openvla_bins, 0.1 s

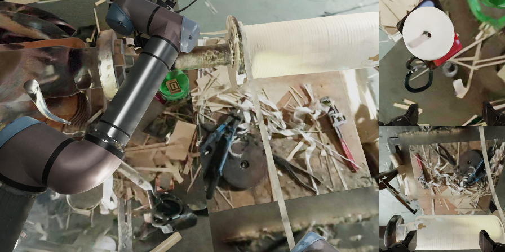R 428 -33 770, -4 -17 98, -100 8 -3, 88. L -160 -331 1224, -22 13 97, -54 81 -23, 88. Camera 1153, 0 -35 -94

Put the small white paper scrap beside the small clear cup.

128 128 128 128 128 128 255 128 128 128 128 128 128 255
